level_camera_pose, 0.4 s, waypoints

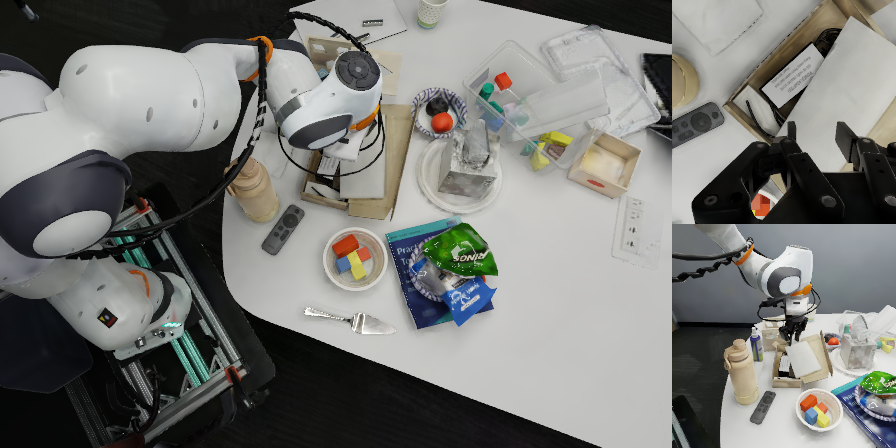R 22 896 438, -4 99 12, 86 -3 52, 42. Camera 1076, 0 96 28, 100 0 0
R506724360496599512586497552042

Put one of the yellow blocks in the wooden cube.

R513724317500600501588500548042
